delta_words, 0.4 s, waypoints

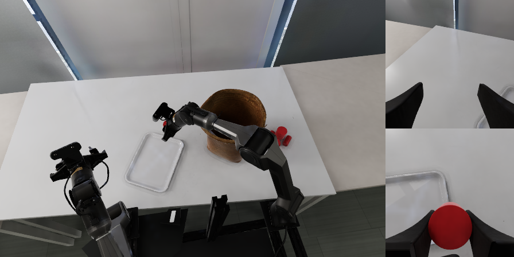R -122 841 529, -43 86 29, 46 -7 88, 45. L -392 692 330, -49 50 72, 85 10 51, 79. Camera 972, -2 85 53, 100 2 0

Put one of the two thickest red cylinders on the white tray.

R left 18 down 50 near 27 tipnear 5 cw 2 tipright 3 close 45 L right 0 tipaway 0 open 1
